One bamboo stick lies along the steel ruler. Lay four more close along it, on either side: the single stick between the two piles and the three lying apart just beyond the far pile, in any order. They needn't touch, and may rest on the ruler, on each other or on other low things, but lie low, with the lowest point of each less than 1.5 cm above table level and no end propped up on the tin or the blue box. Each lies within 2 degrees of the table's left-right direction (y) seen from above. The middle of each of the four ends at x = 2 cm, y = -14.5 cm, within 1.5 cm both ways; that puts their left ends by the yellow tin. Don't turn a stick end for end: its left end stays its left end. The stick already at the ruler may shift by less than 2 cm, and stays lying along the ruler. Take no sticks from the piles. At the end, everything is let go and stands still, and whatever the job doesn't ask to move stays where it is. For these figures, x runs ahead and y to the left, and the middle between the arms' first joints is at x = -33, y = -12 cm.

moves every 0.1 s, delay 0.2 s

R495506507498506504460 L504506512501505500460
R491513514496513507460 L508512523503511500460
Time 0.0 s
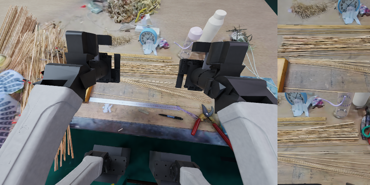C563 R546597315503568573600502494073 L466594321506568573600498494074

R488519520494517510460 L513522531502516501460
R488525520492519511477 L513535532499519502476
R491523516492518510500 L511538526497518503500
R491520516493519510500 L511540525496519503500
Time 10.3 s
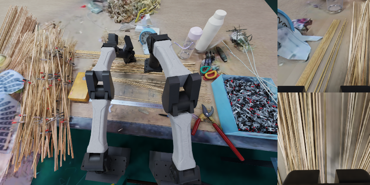C563 R505635359500598518494518402001 L489645391582548532531511406013

R501506498 L497511498498499503500
R501505499 L497511498498499503500
R501505500 L497511498498499503500
R501505500 L497511498498499503500
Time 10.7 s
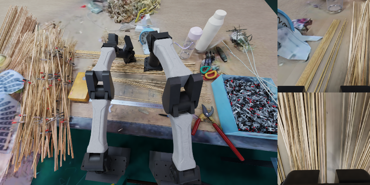C563 R505634358501598518494518402001 L489645391582548532531511406013

R501505500 L497511498498499503500
R501505500 L497511498498499503500
R501505500 L497511498498499503500
R501505500 L497511498498499503500
R501505500 L497511498498499503500
R505502493498501500500 L497513498498499503500
R508500486496501499500 L497516498497499503500
R514496473493501499500 L497515498497499503500
R518486464492502499500 L497515498498499503500
R518479469494502500500 L497515498498499503500
R517477469497502500500 L497515497498499503495
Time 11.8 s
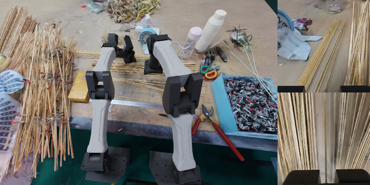C563 R506638351502600508495508400001 L489645391582548532531511405013

R515482463497502501500 L497515497498499504495
R511488464497501500500 L496515498498499504494
R507493465499501501500 L496513499503501507495
R504497463500501501500 L496512499507505508495
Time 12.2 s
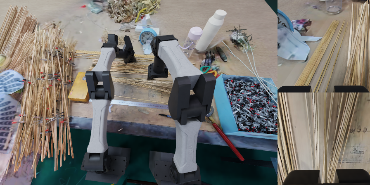C563 R511634340503600501493502400001 L489645390583547531530510405004

R503499457498501501500 L496511499510507509500
R501501457 L496509499514510511500
R500504458500501501500 L496506499517512512500
R500511467 L496504499519514513505
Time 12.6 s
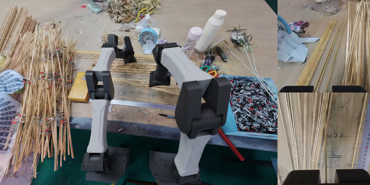C563 R512636328502600499493499400001 L490645390584546529524518404002

R499517477 L496502499520515514500
R498517487 L496498500521515513500
R498513489 L496493502522514512500
R498509493 L497479504519510509500
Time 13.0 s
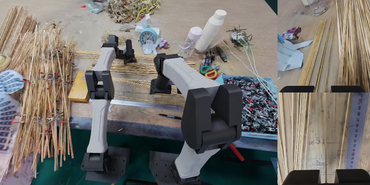C563 R513641320502600499493499400001 L490645389584549525507537407001

R498508494 L497465505515505506500
R498506493 L496454506514502505500
R498503493 L496444507514501504500
R498502494499501499514 L497444507513500503500
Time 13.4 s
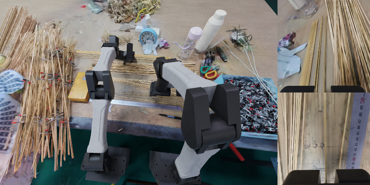C563 R513644320501600500493500400001 L490645389583551524497546412001

R498502494499501500510 L499445507512500502500
R498502494499501500506 L500445506511501501500
R499502495 L501445506511501500500
R499502495 L501445507512501499505
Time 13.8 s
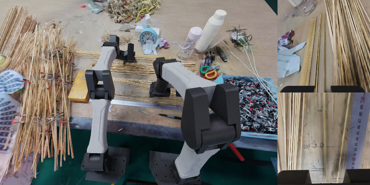C563 R513644320501600500493500400009 L489645389581553524496547412001

R499500496 L502445509513501499500
R500499498 L503447505511502498500
R501486500 L503454504509502498500
R502472502 L503466502507502498500
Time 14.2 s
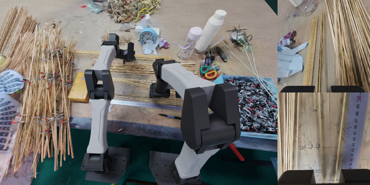C563 R513645319502600498492498400009 L489638390580553528496551414001

R511461506503500500540 L503480501504501498500
R519453516508500500540 L502490500
R522455517509500500540 L502498499
R534465515508500500528 L501505497
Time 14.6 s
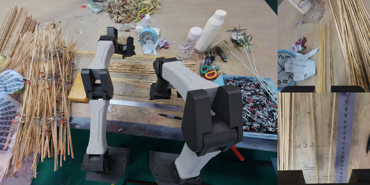C563 R514638317502600496492496400045 L489630391581551530495557418001

R542474513507499499516 L501508498
R545479511506498499500 L500506499
R546479510507497499500 L500503500
R546477510508496498500 L500503500
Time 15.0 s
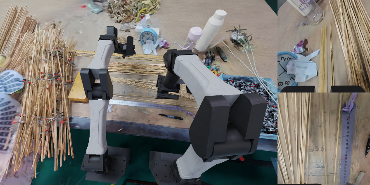C563 R526631321501600501489501401073 L489630391581550529495556417001

R544476510508496498500 L500503500
R545476510508496498500 L500503500
R545476509507496498500 L500503500
R544477508507496499500 L500503500
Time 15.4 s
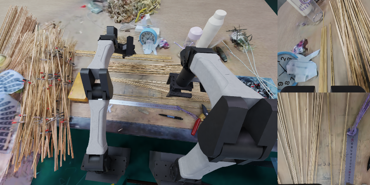C563 R540627323502600506489506401073 L489630391581550529495556417001

R545478508507496499500 L500503500
R545480507507496499500 L500503500
R544482507506496499500 L500503500
R542485506504496499500 L500503500
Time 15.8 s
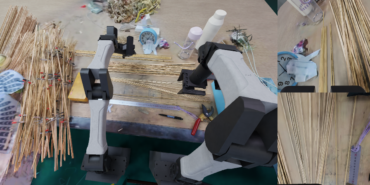C563 R553621325502599513489513401073 L489630391581550529496556417001

R538489506503496499500 L499503500
R534495506502496500500 L499503500
R529499504501496500500 L500503500
R524500504500497500500 L500503500
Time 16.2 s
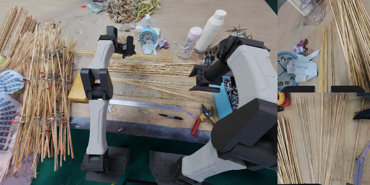C563 R564616327503598518490518402073 L490630391581550530496556417001

R520500503 L500503500
R518500504500498500500 L500502500
R518501503 L500503500
R518501503 L500502500
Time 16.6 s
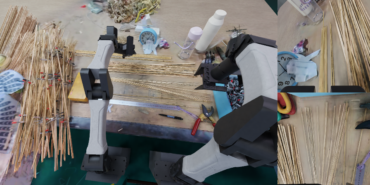C563 R568615328503598519491519402073 L490630391581550530496556417001

R517501502500498500500 L500502500
R517502503 L500502500
R516502502 L500502500
R514502503 L500502500
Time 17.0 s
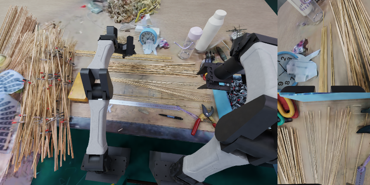C563 R571614328503598520492520402073 L490630391581550530496556417001

R511503502 L499502500
R509504502 L500502500
R509504501 L500502500
R509504501 L500502500
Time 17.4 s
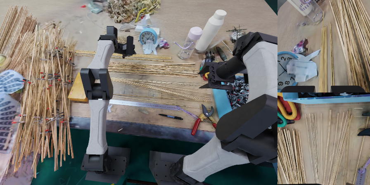C563 R572614328503598520492521402073 L490630391581550530496556417001

R507504501 L500502500
R504503500 L499502500
hold
hold
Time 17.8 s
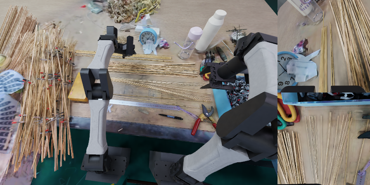C563 R574615329502598519493519402073 L490630391581550530496556417001

hold
hold
hold
hold
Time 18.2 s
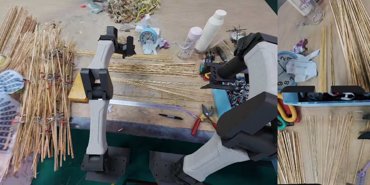C563 R574615329502598519493519402073 L490631391581550529496556417001

hold
L504498493498500500500
L508496487497501500500
L514490476495500501500
L519469471497500501500
L518454479
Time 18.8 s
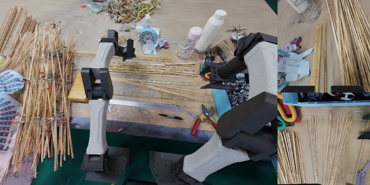C563 R574615329502598519493519402073 L490640387581553525496548412001

L520447480503500500500
L518454475500499500500
L518465468496499501500
L520471466496499501500
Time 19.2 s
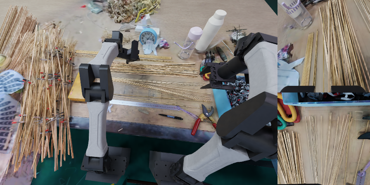C563 R574615329502598519493519402073 L497633378582554521494544410001

L523473464496499501500
L523473463495499501500
L514473475498498501500
L514474476499498501500
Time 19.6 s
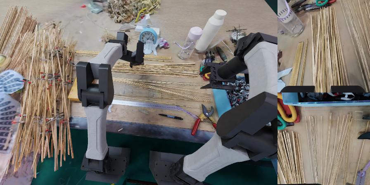C563 R574615329502598519493519402073 L505631366581556514493534406001

L516477472498498501500
L518480465495498501500
L515479474
L516479473498498501500
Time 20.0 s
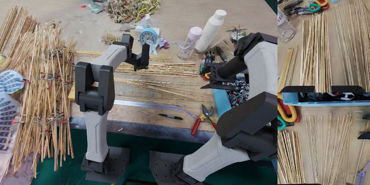C563 R574615329502598519493519402073 L511630357581558510492528404001

L516480471497498501500
L518481465495498501500
L514480475
L515482474498498500500
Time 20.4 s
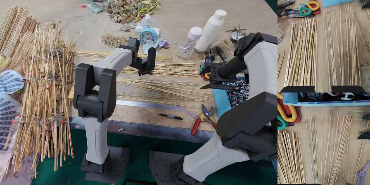C563 R574615329502598519493519402073 L518630346580560504491519402001

L516484471497498500500
L518486464495498501500
L514484473498498500500
L515485473498498500500
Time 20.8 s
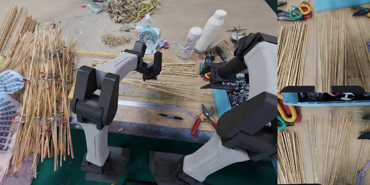C563 R574615329502598519493519402073 L523631338580560500491512401001

L516487471497498500500
L517489466495498500500
L513488474497498500500
L512488476497498500500
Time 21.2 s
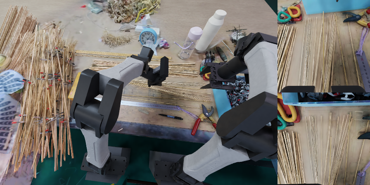C563 R574615329502598519493519402073 L530632329579561496490506401001

L510487480498497500500
L509487481499497500500
L508487483499498499500
L507486485
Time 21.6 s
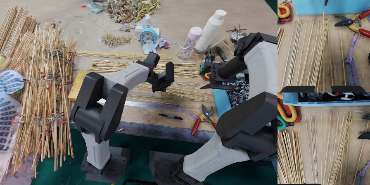C563 R574615329502598519493519402073 L534634322579561492491500400001

L505486489501498499500
L504485490501498499500
L504485491
L504485492502499498500
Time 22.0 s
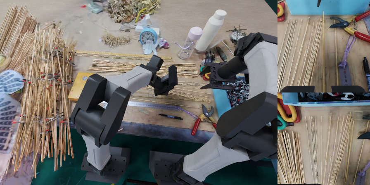C563 R574615329502598519493519402073 L537635318578562490491496400001

L504485491502499499500
L504485492
L503484495503499498500
L501483498503499498500
